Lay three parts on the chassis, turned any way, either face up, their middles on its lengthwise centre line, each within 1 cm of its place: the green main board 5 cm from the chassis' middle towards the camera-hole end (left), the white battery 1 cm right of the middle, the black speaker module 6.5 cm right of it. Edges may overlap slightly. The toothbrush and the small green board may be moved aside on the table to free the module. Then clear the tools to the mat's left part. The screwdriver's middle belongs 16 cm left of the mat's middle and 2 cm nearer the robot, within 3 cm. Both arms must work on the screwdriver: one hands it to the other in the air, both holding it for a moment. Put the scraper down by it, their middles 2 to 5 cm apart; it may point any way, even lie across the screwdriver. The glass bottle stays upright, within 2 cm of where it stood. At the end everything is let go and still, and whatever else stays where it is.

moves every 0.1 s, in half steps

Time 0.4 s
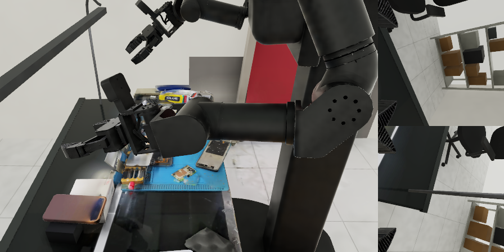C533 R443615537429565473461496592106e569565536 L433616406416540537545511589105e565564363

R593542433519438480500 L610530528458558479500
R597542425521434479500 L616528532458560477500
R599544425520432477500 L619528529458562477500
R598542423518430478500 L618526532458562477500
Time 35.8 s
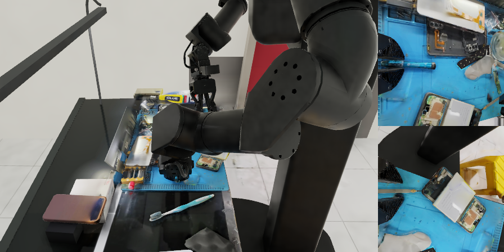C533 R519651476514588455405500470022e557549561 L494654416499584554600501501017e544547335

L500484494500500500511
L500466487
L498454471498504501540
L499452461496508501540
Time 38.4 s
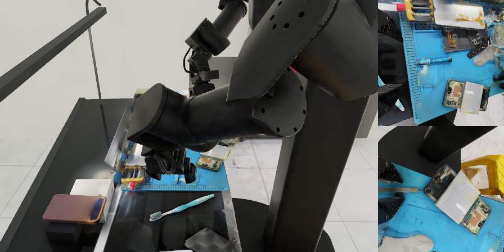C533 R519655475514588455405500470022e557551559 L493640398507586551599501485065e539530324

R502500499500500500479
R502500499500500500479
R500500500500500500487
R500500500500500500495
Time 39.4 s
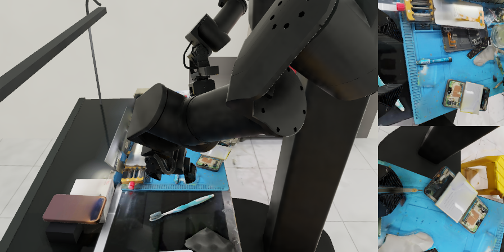C533 R519651476514588455405500470006e557549561 L493640398507586551599501485065e539530324

R499466502
R499488502
hold
hold
hold
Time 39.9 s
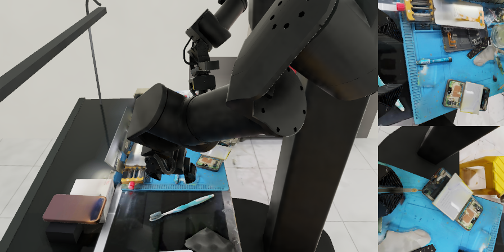C533 R519648476514588455405499469006e557548562 L493640398507586551599501485065e539530324

hold
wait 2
R493500475500504500495
R483500449500508500495
R474494406496512501495
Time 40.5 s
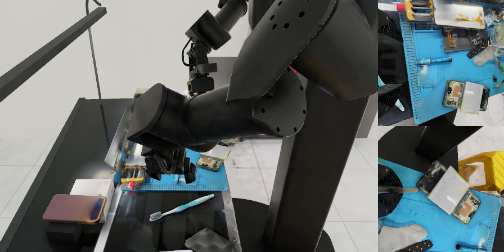C533 R516648470512589456403500474006e557553557 L493640398507586551599501485065e539530324

R467494383496516501495
R464492365496518499495
R461494363498520499495
R461494363498520501495
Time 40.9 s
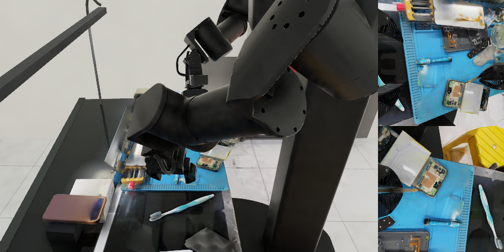C533 R508647445505588453401500488006e554566538 L493640398507586551599501485065e539530324

R464494365498520501495
R470500386498516501495
R474506406500512500495
R485528444502506499495
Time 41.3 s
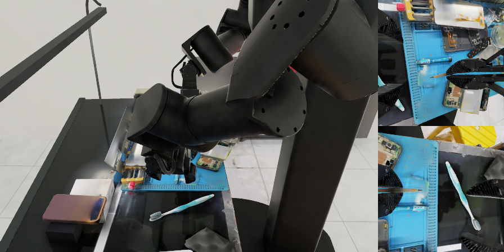C533 R502648424500588453400500499006e550573519 L493640398507586551599501485065e539530324

R492540467
R498540492
R497524497
R498510499498502501514
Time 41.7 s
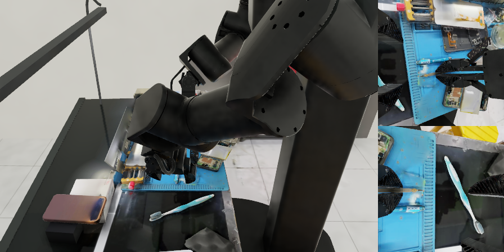C533 R502654422500588453400500499007e549573515 L493640398507586551599501485065e539530324

R499502496498500501511
R498484501500500500508e484498511
R497466503e480496516
R496448507501498504540
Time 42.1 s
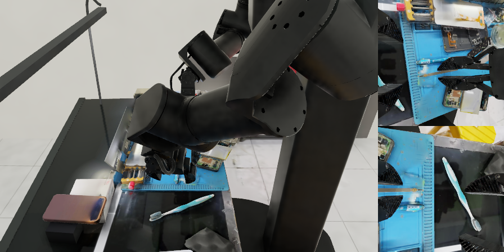C533 R502650422500588453400500500021e548573517 L493640398507586551599501485065e539530324

R505442509499498502540
R514444525499500502529
R520446540501500502511
R523458537
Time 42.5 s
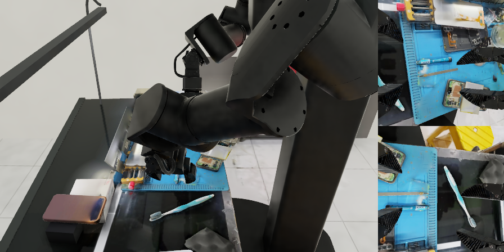C533 R505639429499588453400499500054e549572524 L493640398507586551599501485065e539530324

R518466526
R510484514
R504496501
hold
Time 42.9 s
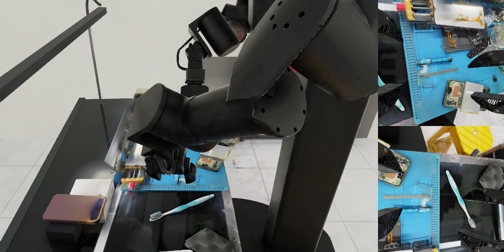C533 R506636431499588453400499500054e549571527 L493640398507586551599501485065e539530324

hold
hold
hold
hold
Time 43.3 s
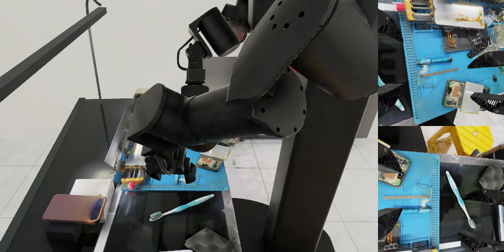C533 R506636431500588453400499500054e549571527 L493640398507586551599501485065e539530324

hold
hold
hold
hold
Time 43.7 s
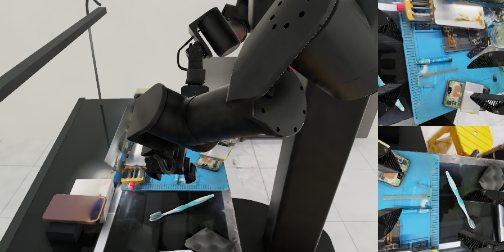C533 R506636431500588453400499500054e549571527 L493640398507586551599501485065e539530324

hold
hold
hold
hold
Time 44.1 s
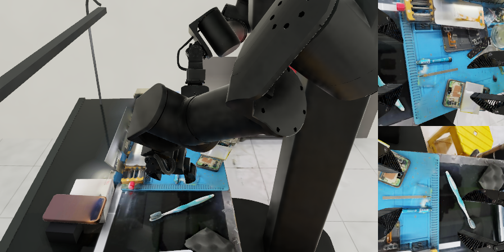C533 R506636431500588453400499500054e549571527 L493640398507586551599501485065e539530324

done
